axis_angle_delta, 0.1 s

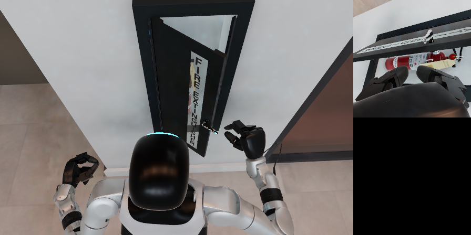R 264 -180 971, 58 71 -39, 42 14 90, 12, tips -10 78 130, -10 97 126, -48 46 58. L 156 254 871, 40 -91 1, 91 40 3, 0, tips -1 79 122, 0 84 127, 45 45 60. Camera -153 -46 1743, 51 4 -86, 8 -100 0

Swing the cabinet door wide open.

right position: 2.2 -1.2 -1.8; rotation: 0.42 0.77 0.48 22.9; gripper: 0.0; thumb: 0.1 0.4 -0.1; index: 0.1 -0.3 -0.1
left position: 0.0 0.0 0.0; rotation: 0.91 0.31 -0.27 0.1; thumb: 0.0 0.0 0.0; index: 0.0 0.1 0.0
